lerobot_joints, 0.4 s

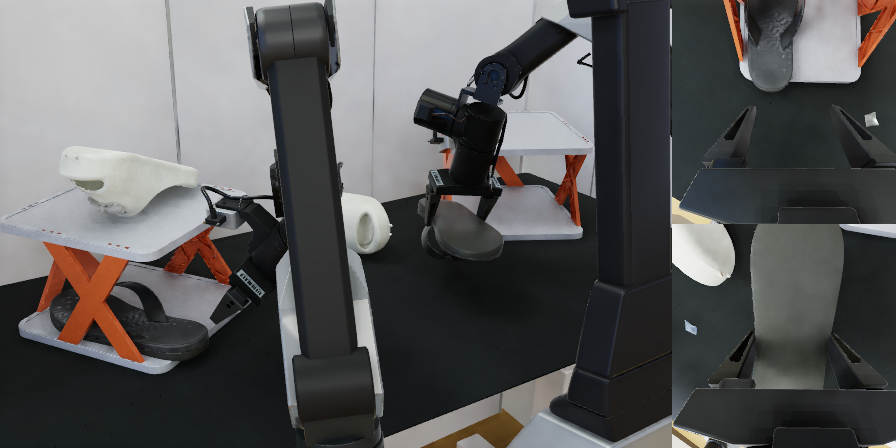R joints 35 120 -87 34 -16 53, 374 -121 97, 28 0 -96, -35 -93 -11, 79. L joints -26 103 -29 -24 37 -50, 328 276 91, 60 31 -74, 55 -83 11, 94. Camera -490 621 553, 79 -48 -38, -52 -85 -1
{"right_j1.pos": 34.5, "right_j2.pos": 120.3, "right_j3.pos": -87.0, "right_j4.pos": 33.8, "right_j5.pos": -15.9, "right_j6.pos": 53.0, "right_grip.pos": 84, "left_j1.pos": -26.1, "left_j2.pos": 102.5, "left_j3.pos": -29.1, "left_j4.pos": -23.7, "left_j5.pos": 36.7, "left_j6.pos": -50.4, "left_grip.pos": 99}

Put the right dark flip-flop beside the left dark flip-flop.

{"right_j1.pos": 37.0, "right_j2.pos": 110.0, "right_j3.pos": -68.0, "right_j4.pos": 11.6, "right_j5.pos": -17.7, "right_j6.pos": 38.0, "right_grip.pos": 41, "left_j1.pos": -25.9, "left_j2.pos": 96.2, "left_j3.pos": -48.1, "left_j4.pos": 6.2, "left_j5.pos": 22.1, "left_j6.pos": -58.6, "left_grip.pos": 100}
